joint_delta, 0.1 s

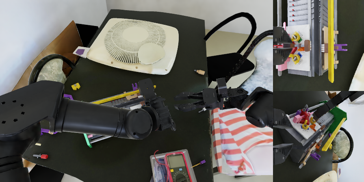R joints -41 -68 59 -94 -54 -2 48, 494 -163 115, 24 87 -42, 96 -26 0, 36. L joints -107 21 -116 -118 161 -24 74, 456 -9 122, 41 7 -91, 19 -98 0, 10. Camera 142 78 750, 57 -8 -82, -13 -99 0

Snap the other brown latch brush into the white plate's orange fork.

R500500500500500500500501 L507492496510497497496490
